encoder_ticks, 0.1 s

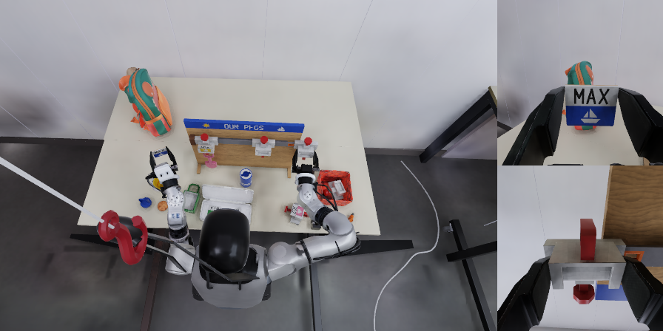R joints -83 -88 105 -16 -89 39 35, 395 -238 211, 100 -6 -1, 6 100 0, 56. L joints -28 14 17 -42 -7 47 20, 346 271 258, 88 41 23, 42 -91 0, 47. Camera -107 -45 1069, 46 1 -89, 4 -100 1
1100,1050,3239,1868,1033,2495,2446,56,1732,2210,2247,1569,1974,2578,2272,47

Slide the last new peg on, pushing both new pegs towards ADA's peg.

1094,1059,3237,1861,1030,2489,2451,16,1732,2210,2247,1569,1974,2578,2272,2
